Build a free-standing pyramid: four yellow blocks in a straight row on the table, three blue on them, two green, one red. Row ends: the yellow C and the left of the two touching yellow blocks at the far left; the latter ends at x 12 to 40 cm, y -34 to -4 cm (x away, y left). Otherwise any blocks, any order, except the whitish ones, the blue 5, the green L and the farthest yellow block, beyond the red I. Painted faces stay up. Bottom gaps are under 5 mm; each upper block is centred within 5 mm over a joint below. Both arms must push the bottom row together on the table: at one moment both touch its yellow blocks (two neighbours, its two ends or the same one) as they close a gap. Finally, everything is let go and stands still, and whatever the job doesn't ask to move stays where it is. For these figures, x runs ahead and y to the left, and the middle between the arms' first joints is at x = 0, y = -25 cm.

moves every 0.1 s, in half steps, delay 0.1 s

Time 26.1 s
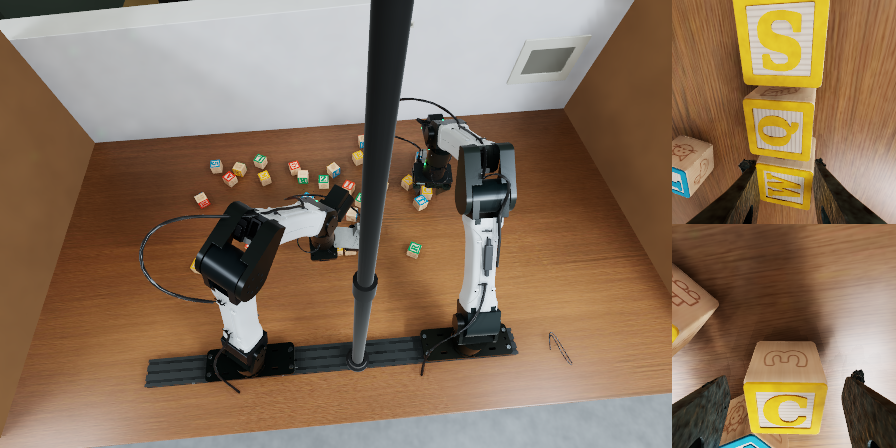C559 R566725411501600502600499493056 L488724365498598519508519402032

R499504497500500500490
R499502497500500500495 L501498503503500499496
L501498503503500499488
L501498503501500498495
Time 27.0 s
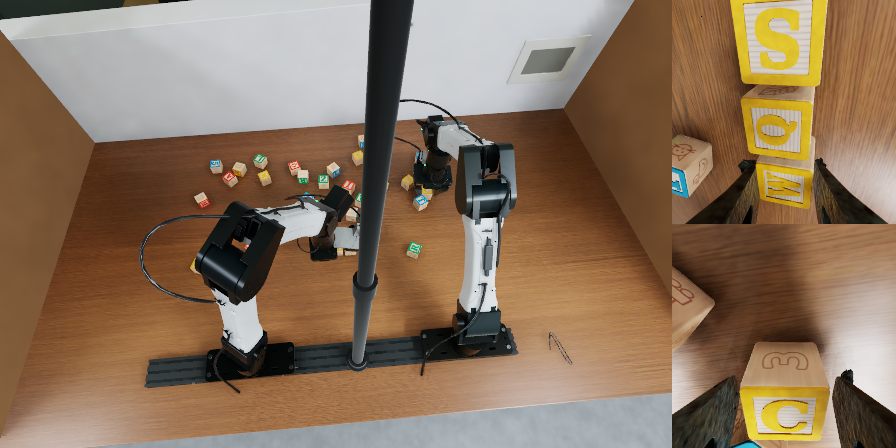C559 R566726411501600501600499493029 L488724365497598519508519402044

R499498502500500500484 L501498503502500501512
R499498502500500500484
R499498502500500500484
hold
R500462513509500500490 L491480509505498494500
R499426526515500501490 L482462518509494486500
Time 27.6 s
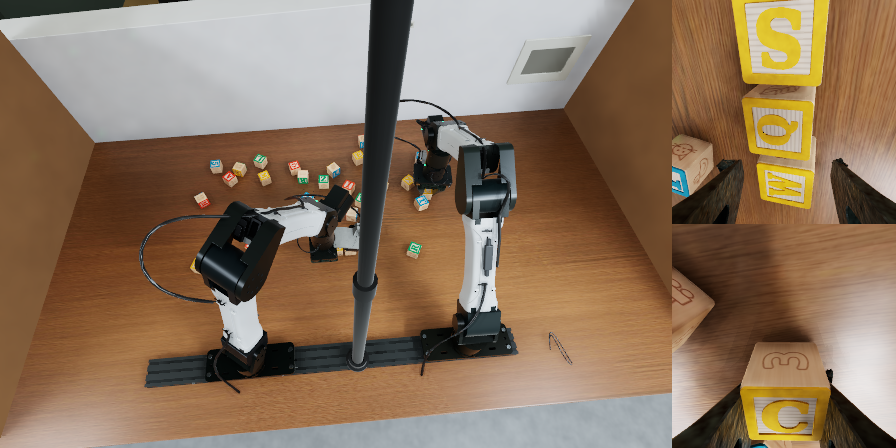C559 R566726411501600501600499493030 L488724365498598519508519402056

R497398525517500501490 L465458512505498471500
R493376523519498502490 L453464500498504459500
R486374507520488501490 L442472481486514442500
R479382492518478500490 L444472473481522429500
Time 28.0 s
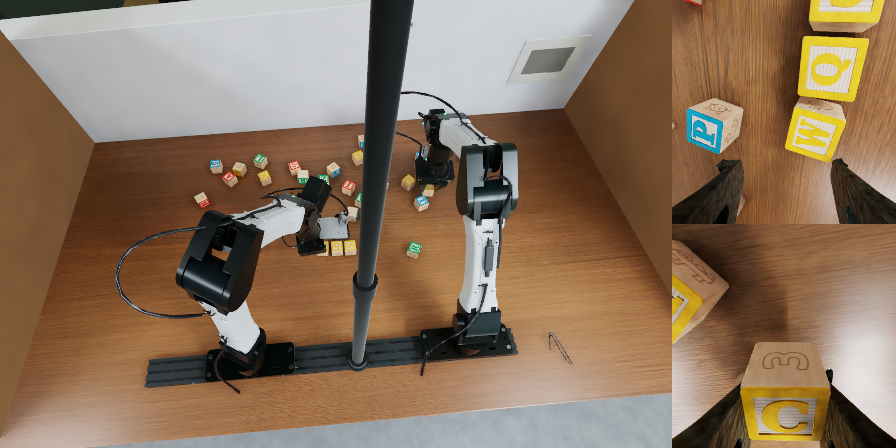C559 R566717410501600501600499493030 L478719368512597521517519403056

R450412470516446499490 L456480468478526425485
R422442449514418498490 L473490463479528428485
R400468421510392498490 L501492470487526443461
R393480409506378496490 L514490485497522456469
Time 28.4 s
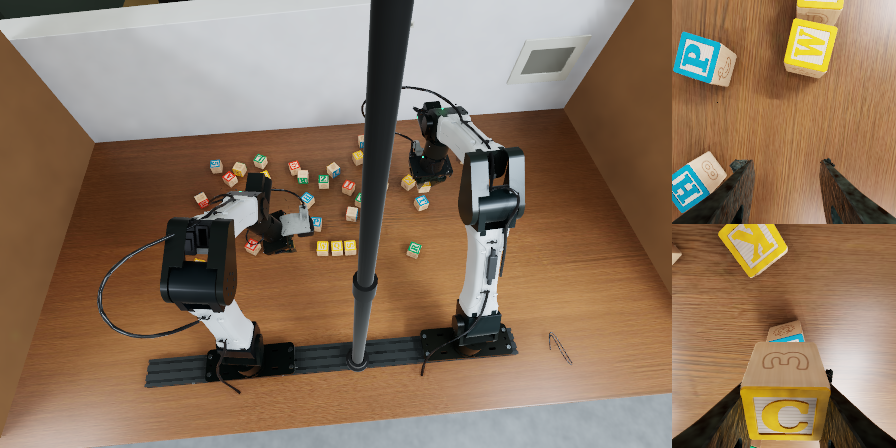C559 R556709403500600505597499524029 L466719364541591507517500401026

R394482403506372496490 L526480497505518471484
R393484404506370496490 L529482500505514480500
R395482403508368497490 L523486502502510486500
R397484404507368499490 L518488504501506489500
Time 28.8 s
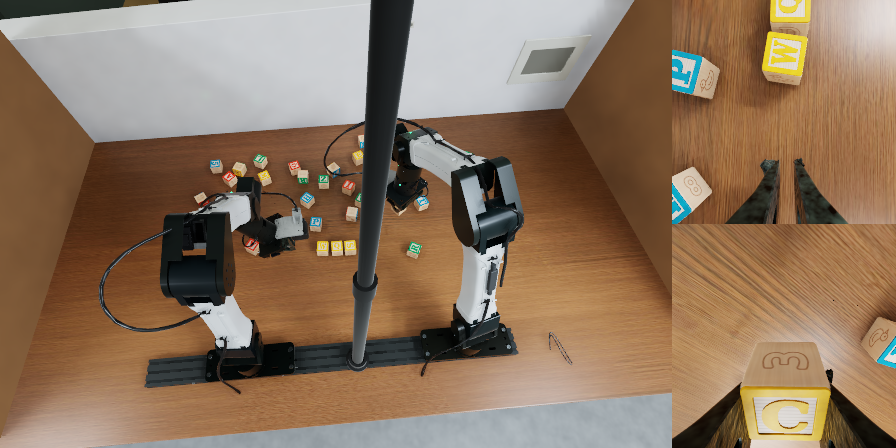C559 R537711387499600502563499577030 L468718363549587506511500401009

R404482409507376499490 L514488502501506489500
R411482417508384502490 L514490502500504491500
R436502438504410500490 L513490502500504491500
R457520455499434497490 L512490503500504491500
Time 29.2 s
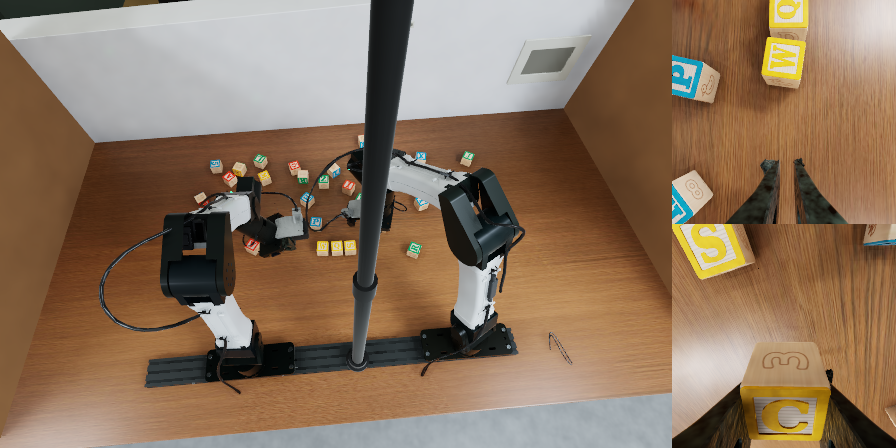C559 R521711372498600501509499600030 L468718363550587505510500401009

R478524476499460497490 L510492503501504494500
R489528486499476497490 L508496502
R498524490499486497490 L504498500
R501516489499490497490
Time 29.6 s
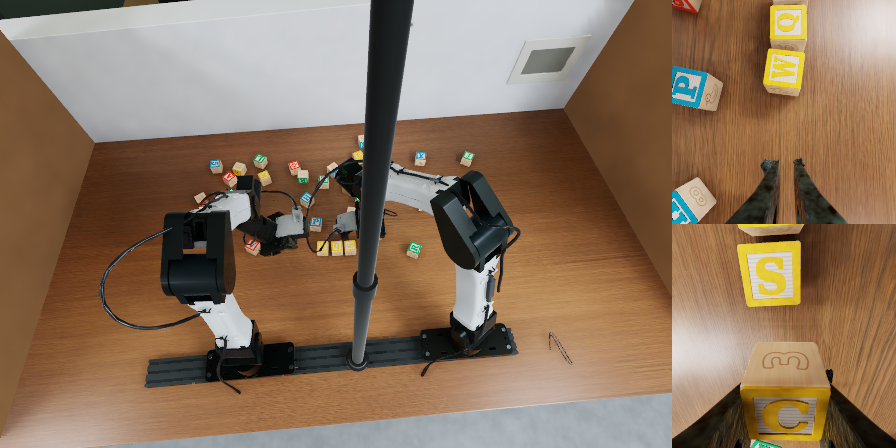C559 R518715370499600501496499600030 L469717364552585505509501400009

R500508491499492497490
R499506493501492498490
R499506493500492500490
R499506493500492500490
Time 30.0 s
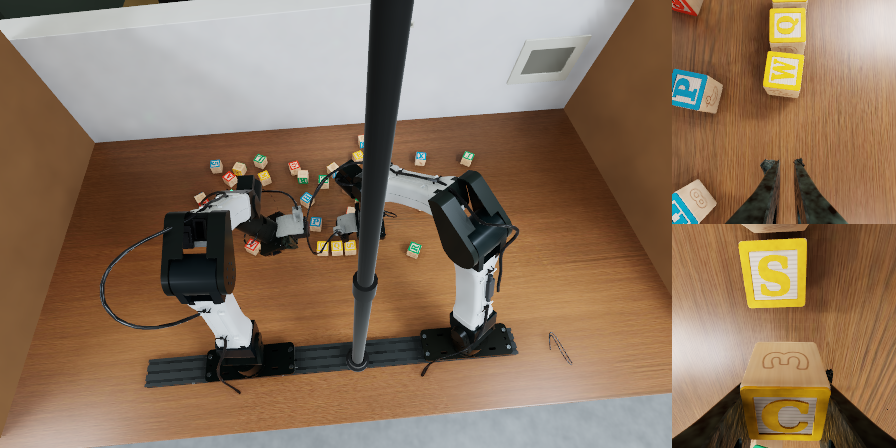C559 R517715370498600501495499600030 L470717364552585505508500400009

R499502493498494499490
hold
hold
hold
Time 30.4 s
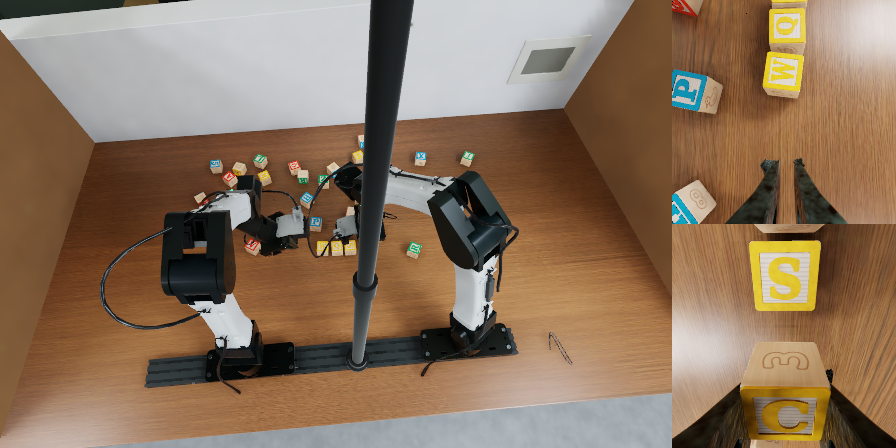C559 R517716369499600500492500600030 L470717364552585505508500400009

hold
R500502500
hold
R497514501
R497524501
R496538500
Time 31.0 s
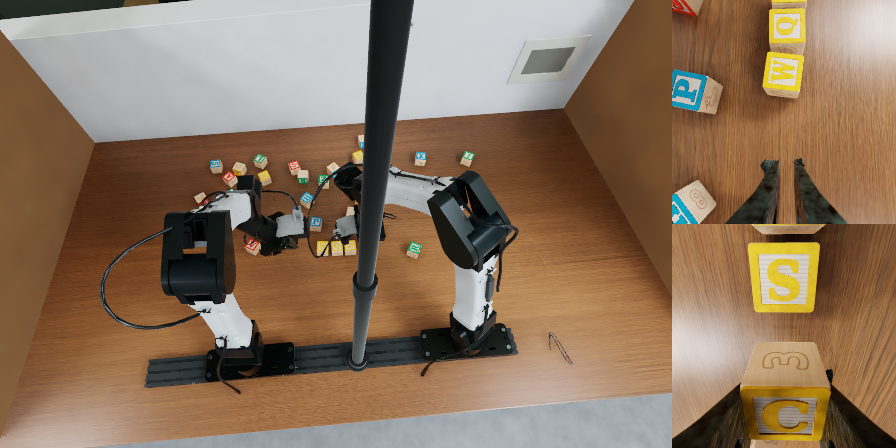C559 R517717370498600501492499600030 L470717364552585505508500400009

R497546496
R495542496
R498538495
R499526497
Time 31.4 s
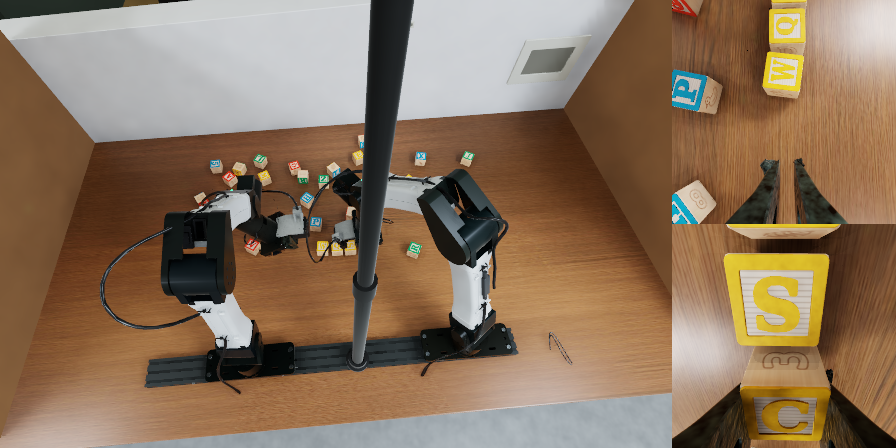C559 R516724370499600501491499600030 L470717364552585505508500400009

R501516498
R501510498
R501506498
R501506498
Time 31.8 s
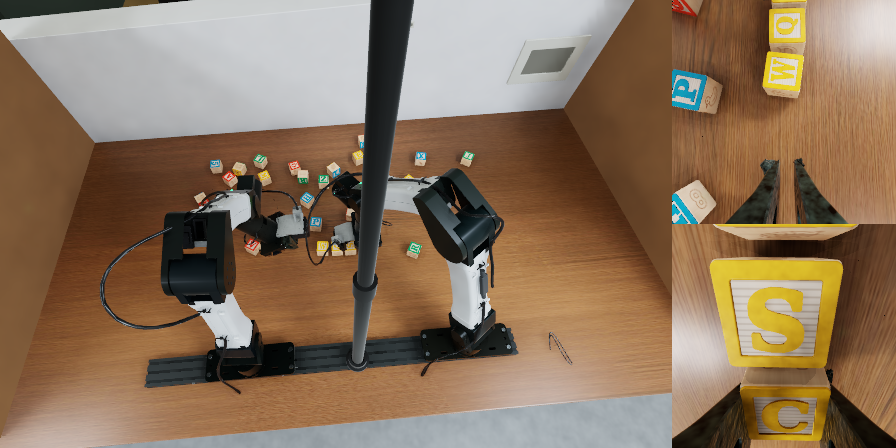C559 R516725370499600500491499600030 L470717364552585505508500400009

R501506498
R501506498
R501504498
L502502501
L502506501
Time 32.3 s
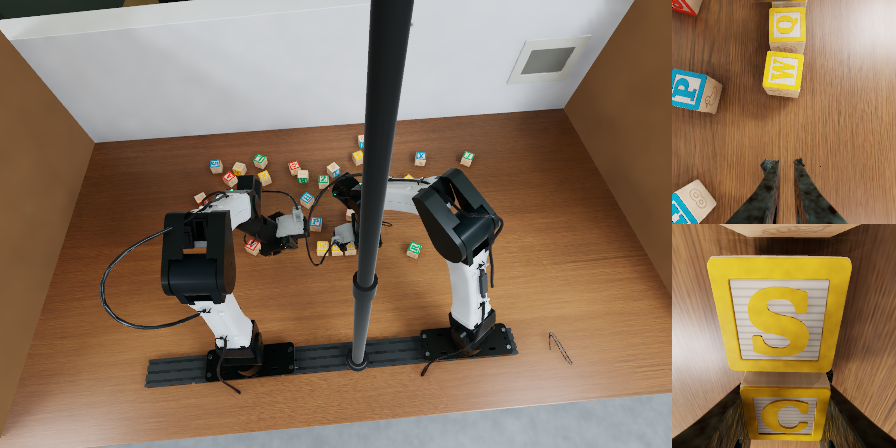C559 R516726370499600500491500600030 L470717364552585505508500400009

R498500499500502500514 L510518503
R498500499500502500505 L517530501
R500500500500502500524 L524540500
R500500500500500500519 L526548492496496500500
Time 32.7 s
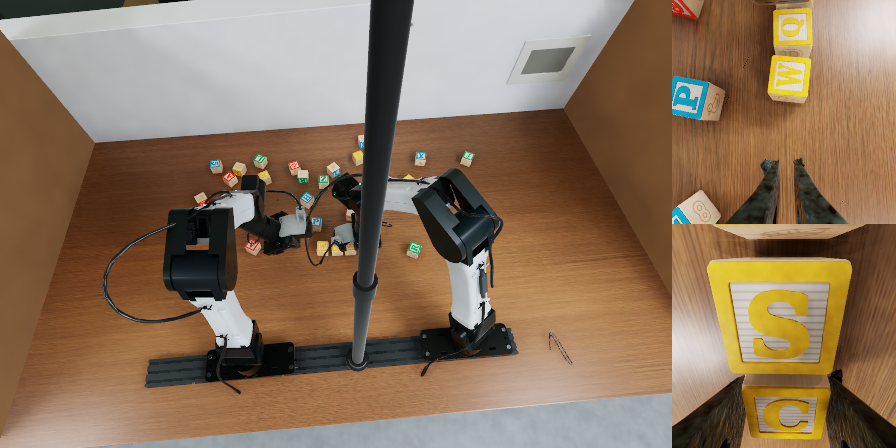C559 R516726369499600500492500600045 L472719367552585506506504400009

R506482510505502507511 L526544483491496500500
R514464518509506513500 L526534479488494501500
R526464519507506528500 L524524483491494500500
R531462524506504543500 L524522483493494501500
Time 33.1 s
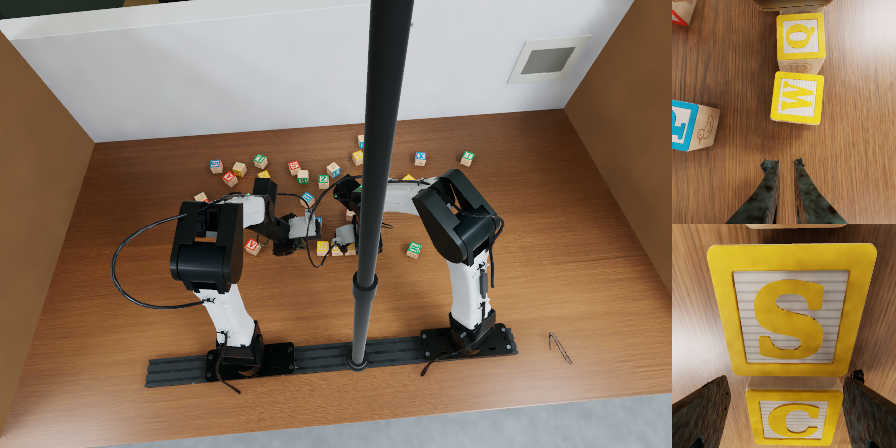C559 R518726370496600502494498600056 L477723367552585506506503400009

R536468517503498559500 L516522481491496500500
R533476505498490570500 L510520480491496500500
R523474498497484572485 L501518483493496501500
R512470499500482569485 L499514484496496500500
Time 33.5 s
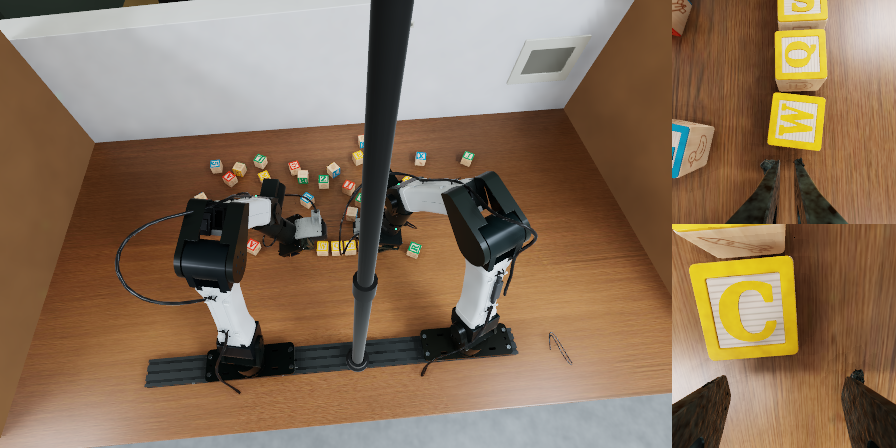C559 R527726372468595502500498600049 L480725367552585505507502400009

R495470496501482554462 L497512483
R489474495502484538469 L498512481
R475484492501486525485 L498512481
R470498488499488515500 L497508488
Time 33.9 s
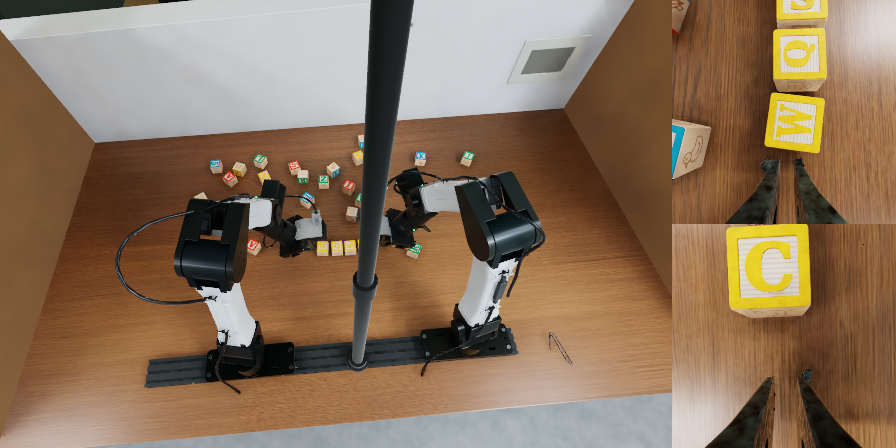C559 R527725371451587498495500600011 L480726366552585505508500400009

R472504489499492511500 L498504495
R474506490498494508500
R482500491498496508500
R487496494497498505500
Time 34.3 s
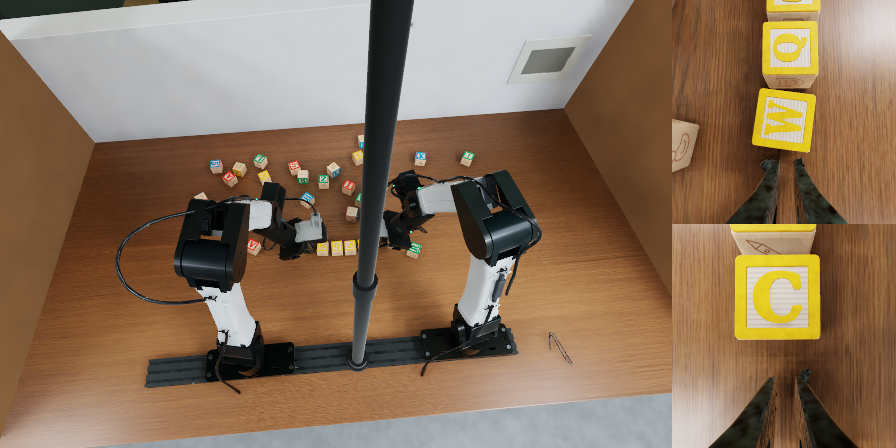C559 R524727371449586497492499600010 L480726365552585504508500400009

R491494496497500505500
R491494496
R493494497
R493494497
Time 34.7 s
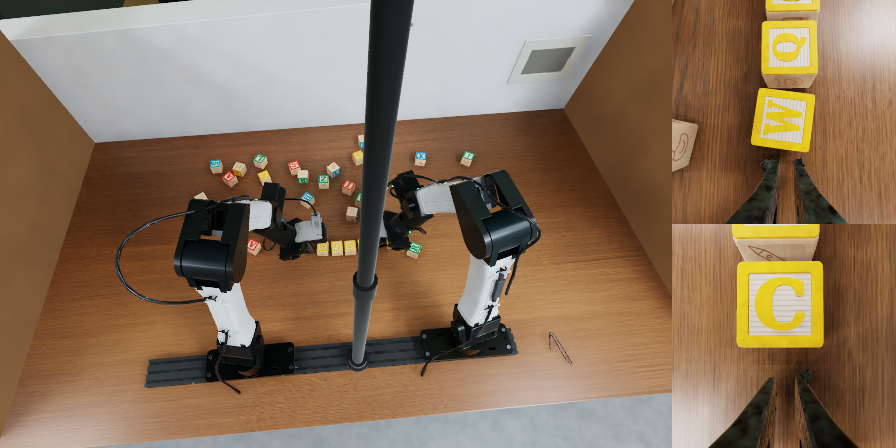C559 R524727371449586497492499600010 L480726365552585504508500400009

R495494497
R495496497
R496496498
hold
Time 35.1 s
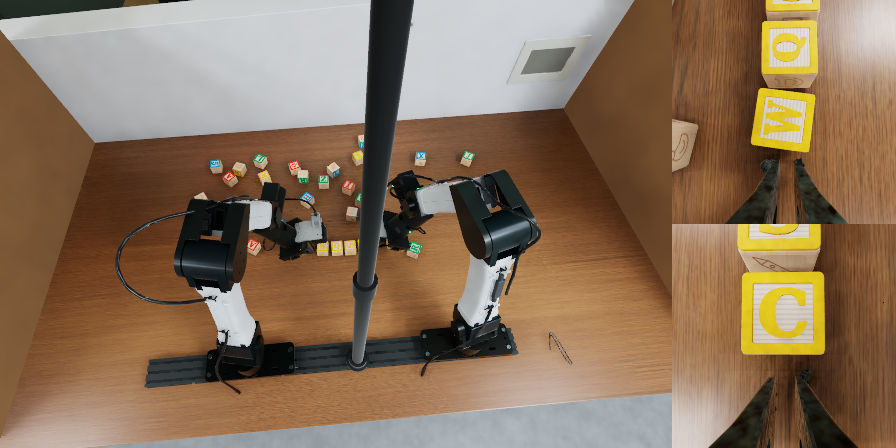C559 R523726370447585496492500600010 L480726365552585504508500400009

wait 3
L502498501
R499498502
R492496503 L507498503
R486496507 L513496506
R478494509504500502500 L519494511503500499500
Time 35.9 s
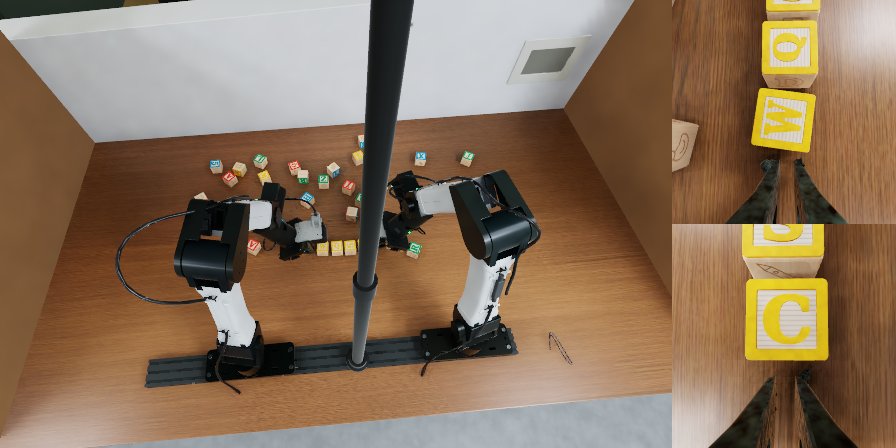C559 R522726369447585495492501600010 L480726365552585504509500400009

R473490518506500501500 L526492515
R473490518506500501500 L524492518
R475490519506502501500 L524492520504500500500
R486496515504502500500 L515498514502498501500
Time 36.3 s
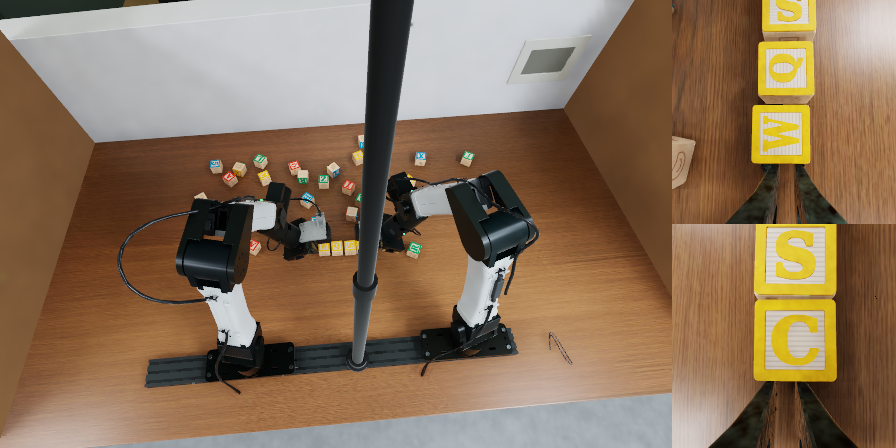C559 R518726369446584495491500600010 L483726365552585504508500400009

R494502508501502498500 L510504503
R500504509 L505504503
R500502509 L504502500
R500502509 L506502496
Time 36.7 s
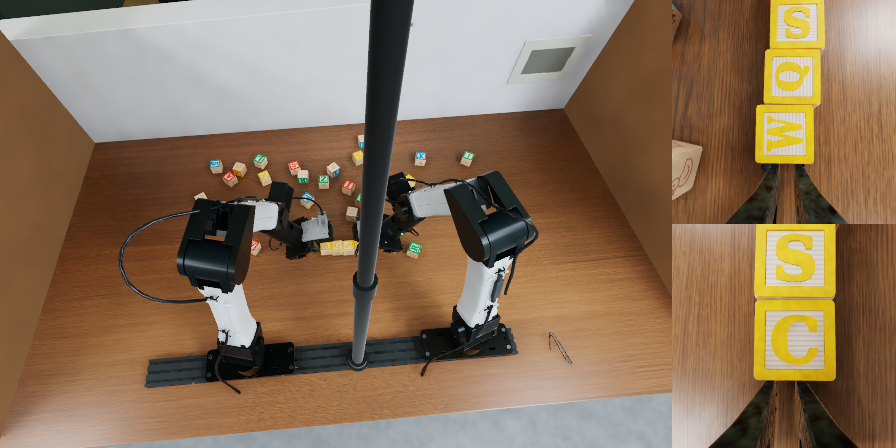C559 R518726369446584495491500600010 L484726366552585506509501400009

R500504509 L506502496
R500504509 L506502496
R500502509 L506502496
R507496514503504499500 L496498500
R516490519504506500500 L486494502498498499500
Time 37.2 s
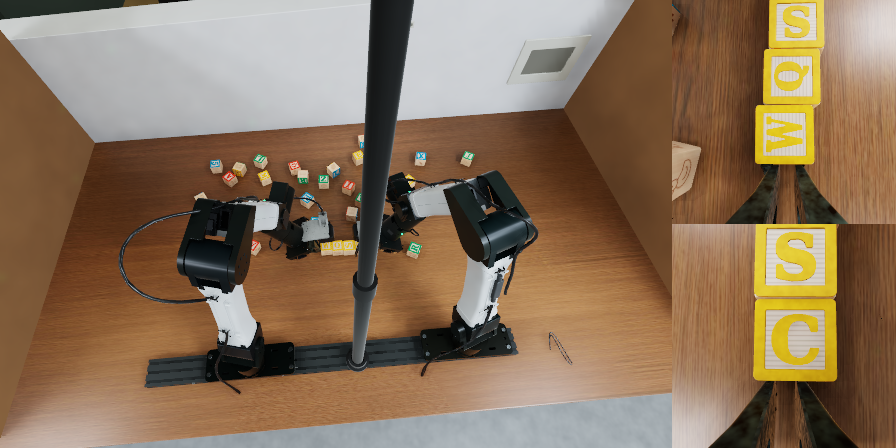C559 R518726369446584495491500600010 L484726366552586506509501400009

R517464530510504503500 L482466518507498499500
R516440541518504504500 L482438533517498497500
R514412544518504504500 L491414538519502498500
R510394545518504504500 L501398536518506500500
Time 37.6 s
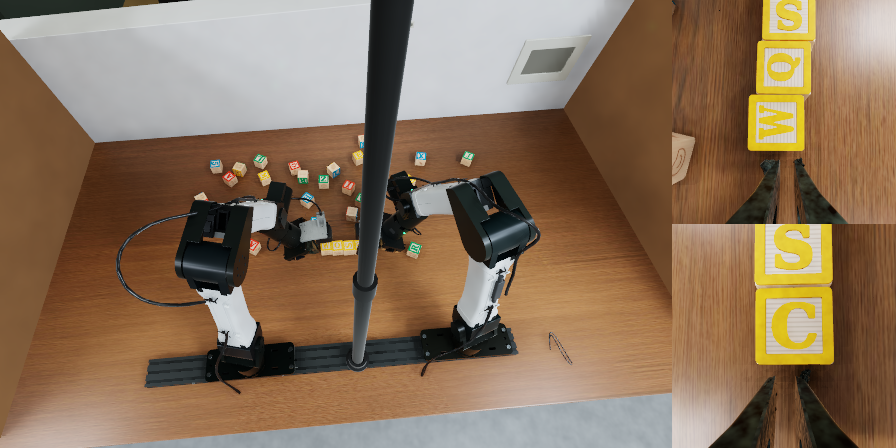C559 R520722369447584495493501600010 L482723365551586505510499401009

R528398553507516495500 L502406547511512519507
R548410561498530486500 L497416558507516537507
R583436582485556471521 L491440584511524561525
R605458595476576457521 L482468602511530579522
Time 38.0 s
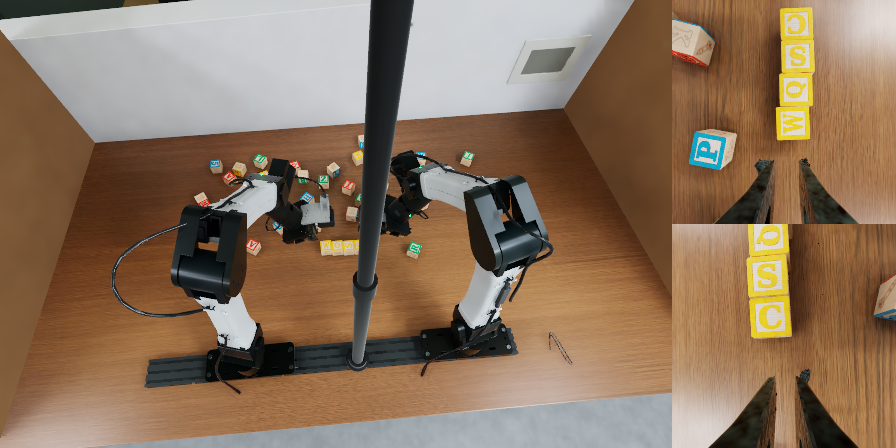C559 R525709375452588496505507600020 L484708371540592501503500400026

R623480605473594449527 L475498594509528578525
R633500606474604443517 L470510585511524570515
R638504601481610442513 L468520558510516549508
R638502601490610442506 L472528535508510530500
